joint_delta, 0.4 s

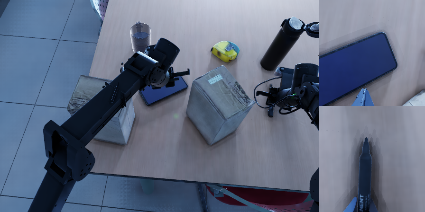R joints -6 136 111 -37 -6 2, 568 -335 14, 44 6 -90, -6 -99 -10, 12. L joints -28 144 140 -55 -6 -39, 539 42 93, 48 -16 -86, 16 -95 26, 0. Camera 100 9 758, 46 6 -89, 15 -99 1

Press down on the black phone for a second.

R503498497503500497524
